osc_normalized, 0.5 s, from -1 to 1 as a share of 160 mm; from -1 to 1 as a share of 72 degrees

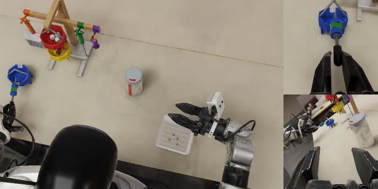R 258 -139 152, 20 98 -10, 82 -22 -54, 44. L 189 325 63, 87 18 -46, 20 -98 0, 11. Camera -22 -115 992, 34 8 -94, 24 -97 0

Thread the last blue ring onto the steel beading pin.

[0.000, 0.000, 0.000, 0.000, 0.000, 0.000, -0.09, 0.180, 0.046, 0.005, -0.011, 0.044, 0.003, 1.00]
